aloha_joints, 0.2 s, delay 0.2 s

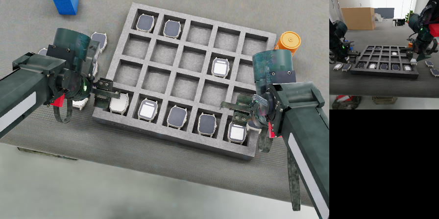R joints 15 126 99 -46 5 18, 469 -133 71, 25 -2 -97, 4 100 -1, 38. L joints -6 120 81 -31 -1 -1, 456 236 49, 31 -2 -95, 2 100 -1, 50. Camera 178 1 803, 34 8 -94, 22 -97 0
[-0.101, 2.100, 1.410, -0.538, -0.021, -0.021, 0.58, 0.267, 2.193, 1.720, -0.797, 0.093, 0.314, 0.44]

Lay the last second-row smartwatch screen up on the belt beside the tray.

[-0.104, 2.107, 1.408, -0.531, -0.016, -0.025, 0.58, 0.155, 2.053, 1.479, -0.667, 0.056, 0.198, 0.31]
